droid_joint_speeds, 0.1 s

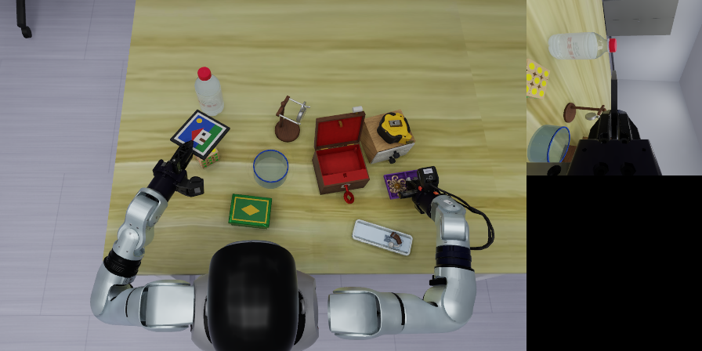R joints -2 -74 1 9 57 42 23, 306 -341 62, 69 14 -71, -20 98 -1, 6. L joints -2 47 1 -39 37 4 -39, 319 160 192, 91 -38 -17, 16 -7 98, 6. Camera -32 7 975, 35 0 -94, 4 -100 2

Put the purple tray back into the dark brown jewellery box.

[-0.45, 0.00, -0.19, -0.64, 0.64, 0.83, -0.84, 1.00, 0.00, 0.00, 0.00, 0.00, 0.00, 0.00, 0.00, 1.00]
